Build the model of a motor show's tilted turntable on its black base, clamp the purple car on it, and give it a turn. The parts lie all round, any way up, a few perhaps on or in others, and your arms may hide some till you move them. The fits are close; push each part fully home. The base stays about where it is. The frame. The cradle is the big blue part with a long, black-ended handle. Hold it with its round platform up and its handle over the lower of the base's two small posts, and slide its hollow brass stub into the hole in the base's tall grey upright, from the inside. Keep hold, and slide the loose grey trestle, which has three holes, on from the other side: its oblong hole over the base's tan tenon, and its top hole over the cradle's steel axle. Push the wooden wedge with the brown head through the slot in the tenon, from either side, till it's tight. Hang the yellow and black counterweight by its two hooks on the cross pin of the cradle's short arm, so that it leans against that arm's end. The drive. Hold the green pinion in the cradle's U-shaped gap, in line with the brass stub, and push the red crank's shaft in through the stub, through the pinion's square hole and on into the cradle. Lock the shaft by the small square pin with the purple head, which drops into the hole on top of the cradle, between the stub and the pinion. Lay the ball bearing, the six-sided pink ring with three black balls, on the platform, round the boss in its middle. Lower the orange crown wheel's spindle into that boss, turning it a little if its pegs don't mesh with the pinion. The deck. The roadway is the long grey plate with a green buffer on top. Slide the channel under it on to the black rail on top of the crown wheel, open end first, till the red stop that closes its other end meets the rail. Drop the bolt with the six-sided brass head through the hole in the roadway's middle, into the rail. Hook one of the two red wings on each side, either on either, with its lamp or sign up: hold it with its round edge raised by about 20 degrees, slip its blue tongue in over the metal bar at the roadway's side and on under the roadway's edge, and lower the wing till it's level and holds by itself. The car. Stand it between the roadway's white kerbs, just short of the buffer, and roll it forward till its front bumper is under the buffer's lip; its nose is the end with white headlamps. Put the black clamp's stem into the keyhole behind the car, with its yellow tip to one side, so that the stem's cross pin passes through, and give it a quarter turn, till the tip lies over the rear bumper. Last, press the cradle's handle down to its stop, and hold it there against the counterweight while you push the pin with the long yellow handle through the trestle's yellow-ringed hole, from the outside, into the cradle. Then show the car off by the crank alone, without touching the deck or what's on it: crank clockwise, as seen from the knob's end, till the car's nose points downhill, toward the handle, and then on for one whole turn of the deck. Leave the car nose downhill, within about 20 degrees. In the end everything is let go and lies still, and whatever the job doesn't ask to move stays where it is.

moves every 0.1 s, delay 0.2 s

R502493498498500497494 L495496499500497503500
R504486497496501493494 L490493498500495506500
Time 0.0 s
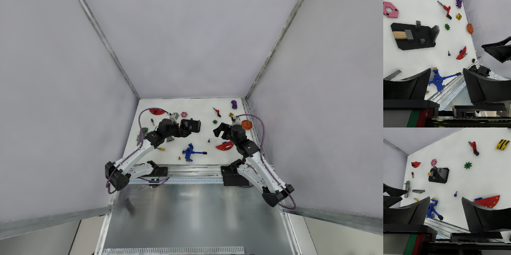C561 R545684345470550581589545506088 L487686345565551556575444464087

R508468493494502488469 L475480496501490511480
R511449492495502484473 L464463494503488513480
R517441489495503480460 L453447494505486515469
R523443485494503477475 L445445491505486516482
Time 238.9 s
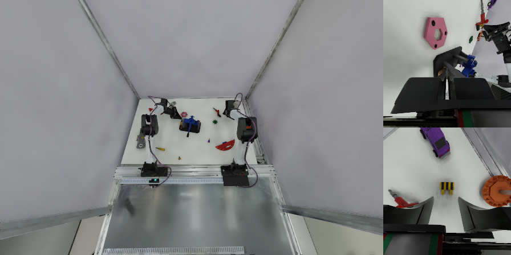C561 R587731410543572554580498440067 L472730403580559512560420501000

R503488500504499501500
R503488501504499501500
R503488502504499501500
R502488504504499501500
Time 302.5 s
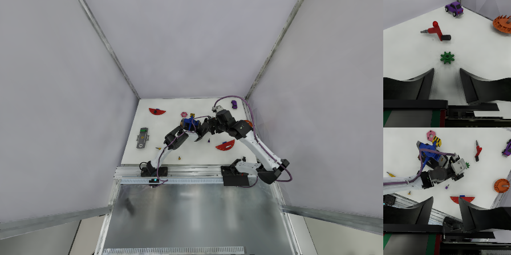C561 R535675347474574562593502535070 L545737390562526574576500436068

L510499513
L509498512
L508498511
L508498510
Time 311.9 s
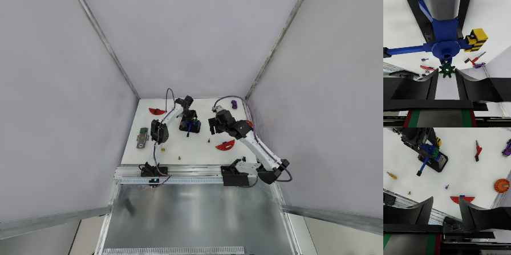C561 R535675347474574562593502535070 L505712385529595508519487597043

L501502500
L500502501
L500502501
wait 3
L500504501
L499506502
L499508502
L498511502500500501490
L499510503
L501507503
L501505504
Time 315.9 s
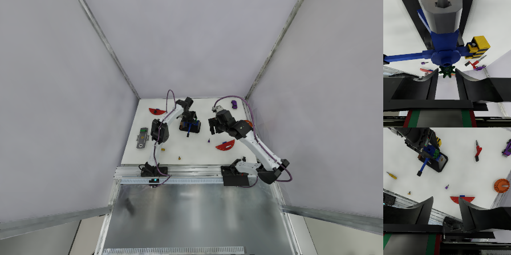C561 R535675347474574562593502535070 L504716385528596508519487597043

L500512498
L501507499
L501504499
hold
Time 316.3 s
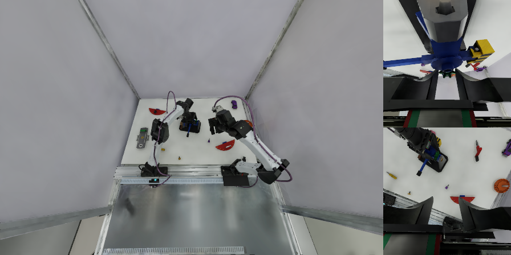C561 R535675347474574562593502535070 L504719385528596507519487597043

hold
hold
R504507512499499499500
R508515524498499498500
R507516523
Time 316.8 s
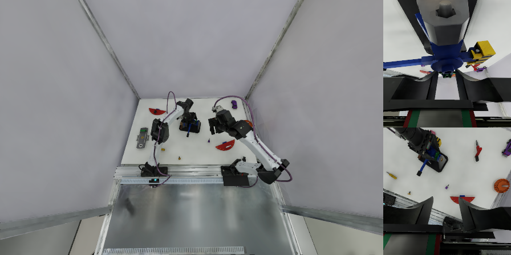C561 R536675347475574562594502535070 L504720385528596507519487597043

R503521528499496499494
R500521531500494500494
R503522538501494501495
R501516532501495501500
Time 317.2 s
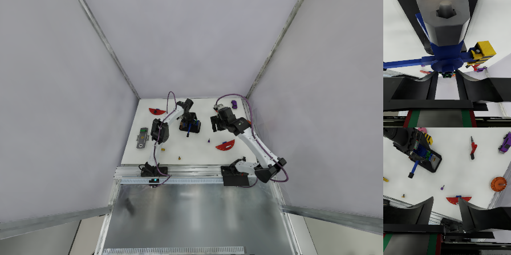C561 R541680353479577561595501532067 L504720385528596507519487597043

R499517532502493501495 L499499502
R498516534502493501500 L499499502
R501521540502493501500 L499499502
R501518533501495501500 L499499502
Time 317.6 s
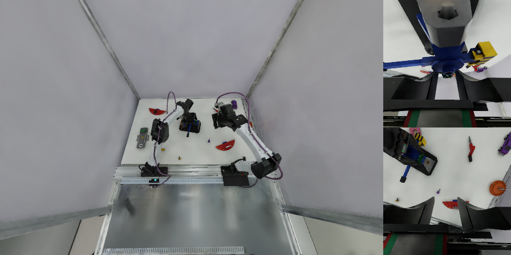C561 R544686362479578559594500533061 L504721385528596507519488597043

R500518533502494501500 L499499502
R500517533503494502500 L499499501
R503520540503494502500
R502517532502495501500
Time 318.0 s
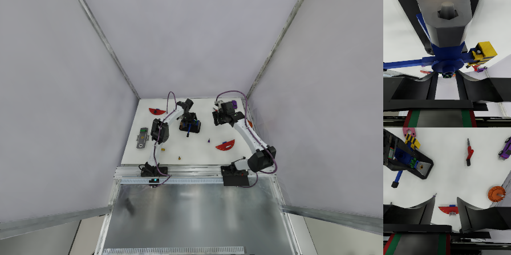C561 R546692371479579558594499534060 L504721385528596507519488597043

R501518533502494501493
R500515535503494502493
R503517542504494503495
R502511536504496502500
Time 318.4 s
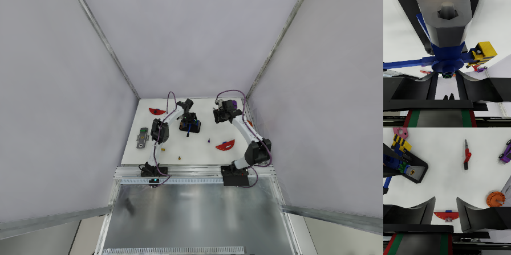C561 R549700379479580556594499535056 L504721385528596507519488597043

R500507539506495503495
R499503542507495503495
R501506550508495503500
R502505540506496502500
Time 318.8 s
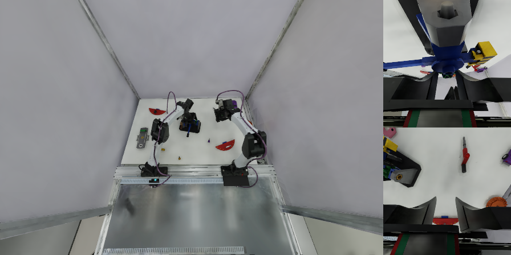C561 R553708387479582554593500536051 L504721385527596507519487597043

R502509538506495502500
R501508540506495503500
R502510548507495503500
R501507540506495503500
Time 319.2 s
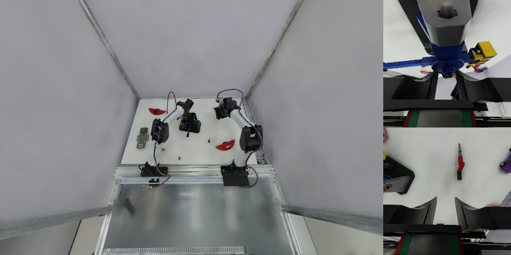C561 R555714396479581554593500537049 L504721385527596507519487597043

R501509538505495502500
R499507536506495502500
R499506540506495503500
R500508536505496503500
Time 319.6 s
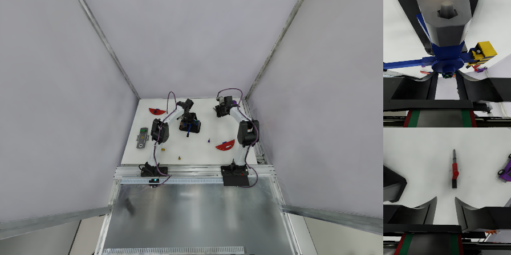C561 R558720406478581554593500537049 L504721385527596507519487597043

R499504527505496502500
R497501523505496502500
R495499521505496502500
R495499523505496503500
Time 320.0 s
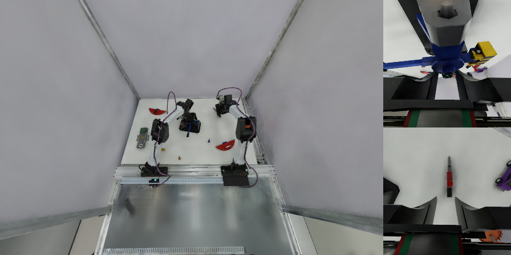C561 R560725413478581555592500538049 L504721385527596507519487597043

R495501522505496503500
R496501519504496503500
R496500518505497502500
R495498518505497502500
